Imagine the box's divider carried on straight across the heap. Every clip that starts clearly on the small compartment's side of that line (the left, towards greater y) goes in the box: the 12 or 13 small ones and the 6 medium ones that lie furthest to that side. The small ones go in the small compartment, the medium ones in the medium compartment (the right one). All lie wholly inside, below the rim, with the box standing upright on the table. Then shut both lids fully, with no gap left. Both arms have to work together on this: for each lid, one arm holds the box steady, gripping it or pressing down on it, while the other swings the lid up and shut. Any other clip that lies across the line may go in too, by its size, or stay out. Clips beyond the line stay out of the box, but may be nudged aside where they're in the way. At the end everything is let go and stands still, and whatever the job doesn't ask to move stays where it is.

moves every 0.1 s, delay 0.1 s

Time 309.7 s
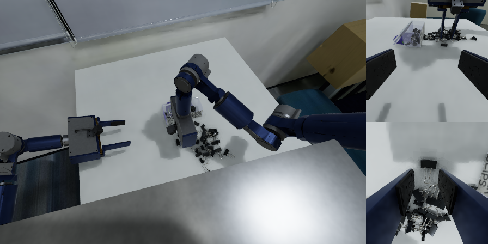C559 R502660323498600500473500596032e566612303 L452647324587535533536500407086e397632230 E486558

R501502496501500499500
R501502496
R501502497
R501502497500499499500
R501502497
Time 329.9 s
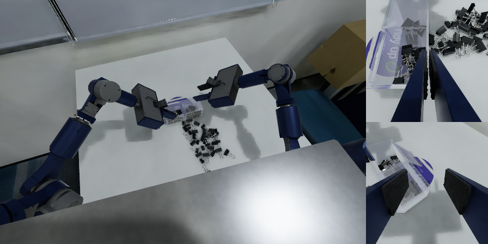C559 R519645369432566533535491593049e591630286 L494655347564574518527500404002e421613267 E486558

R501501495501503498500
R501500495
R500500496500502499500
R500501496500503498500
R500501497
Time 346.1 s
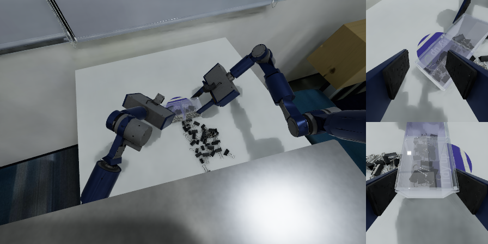C559 R517657362433571480471500596069e592612311 L486647356529568567585514449050e444625242 E486558

hold
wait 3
L500502500
L501504500
L500504500
L500504500
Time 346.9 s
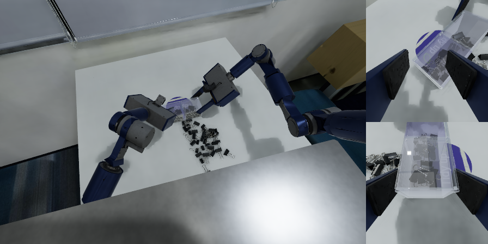C559 R517657362433571480471500596069e592612311 L487648355528569567585514449050e444625242 E486558

L500504500
L500504499
L500504499
L500504500
L500504500
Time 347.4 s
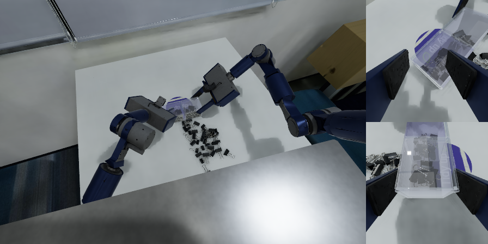C559 R517657362433571480471500596069e592612311 L487649355528569567585514449050e444625241 E486558

L500504500
L500500500
L500500500
hold
L500500499
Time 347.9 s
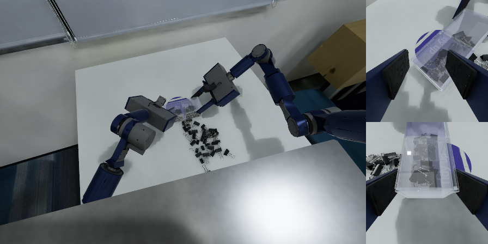C559 R517657363433571480472500596069e592612311 L487650356528568568585514450050e444625241 E486558

L500499499
hold
hold
L499494499
L500488499
L500492500
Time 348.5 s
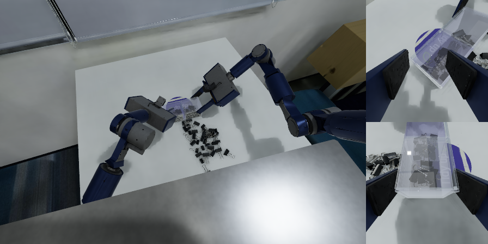C559 R517657363432571480472500596069e592612311 L487649355528569567585515449050e444625241 E486558

R500500500500500500518 L500497501
R500500500500500500518
R500500500500500500508
hold
hold
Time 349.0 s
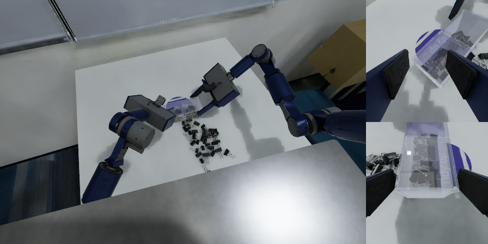C559 R517657363432571480472500596085e592612311 L487648355528569567585515449050e444625242 E486558

hold
R506492500 L494490496
R512485501 L487481492
R515482501 L484478491
R515482501 L484478491
R515483501 L485478491
R515482501 L485478491
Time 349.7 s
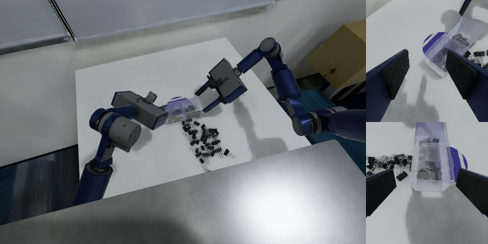C559 R523650362433571479471500596085e595611312 L480638351528569567585514450050e443625242 E486558

R515482502 L485478491
R515482502 L485478491
R510488501 L491488495
R505494501 L498497499
R503497500
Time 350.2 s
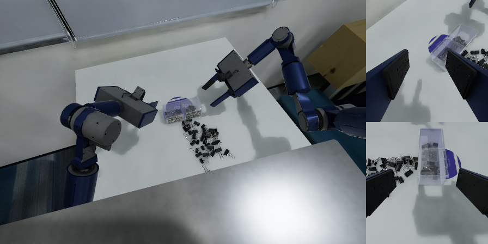C559 R529642363433571480471500596085e599610314 L473629347528569567585514450050e442624244 E486558

R503497500
R503497500
R503496501
R503496501
R502497500
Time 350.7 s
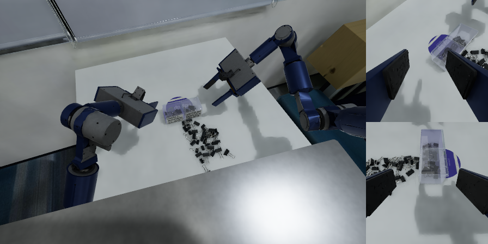C559 R531641362433571479471500596085e600609314 L473629347528569567585514450050e442624244 E486558

R503497500
R503496500
R503496500
R501498501
hold
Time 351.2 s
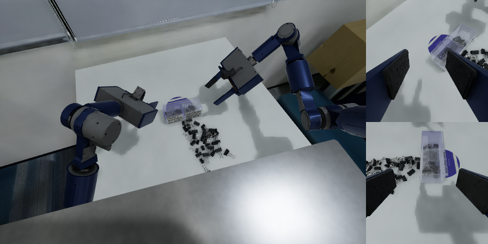C559 R532639362433571480471500596085e601609314 L473629347528569567585514450050e442624244 E486558

hold
hold
hold
hold
hold
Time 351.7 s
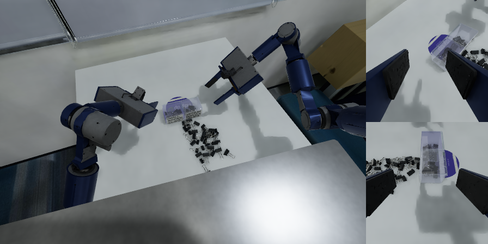C559 R532639363433571480471500596085e601609314 L473629347528569567585514450050e442624244 E486558

hold
hold
hold
hold
hold
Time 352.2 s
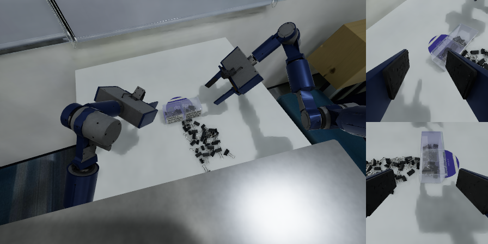C559 R532639363433571480471500596085e601609314 L473629347528569567585514450050e442624244 E486558

hold
hold
hold
hold
hold
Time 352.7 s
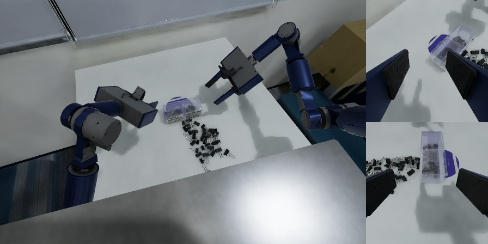C559 R532639363433571480471500596085e601609314 L473629347528569567585514450050e442624244 E486558

done
